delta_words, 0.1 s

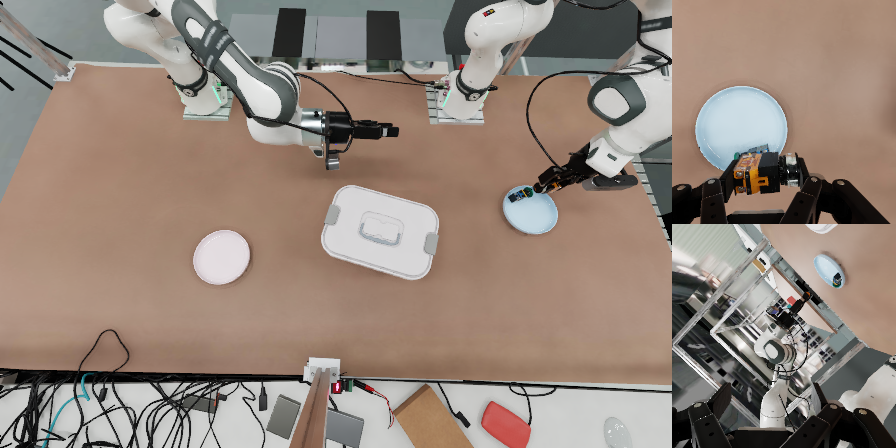R 148 558 436, 100 0 -3, 3 71 71, 89. L 651 755 380, -10 99 -7, -99 -10 -8, 66. Camera 933, 0 95 33, 100 0 0

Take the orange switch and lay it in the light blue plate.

R right 1 away 1 tipaway 0 open 1 L right 27 down 36 near 12 tipaway 4 ccw 2 tipright 4 close 40
